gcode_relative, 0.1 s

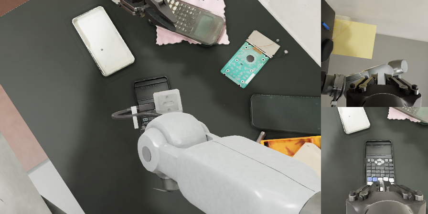R 321 15 37, 17 36 -92, 91 -41 0, 10. L 358 46 373, 4 -99 14, 15 15 98, 17. Camera 143 -227 949, 21 29 -94, 81 -58 0

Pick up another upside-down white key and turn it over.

T1 G91 G1 X1.5 Y0.2 Z14.4 A3.5 B-1.3 C0.1 S4.0
T2 G91 G1 X0.0 Y0.0 Z0.0 A0.0 B0.0 C0.0 S17.0
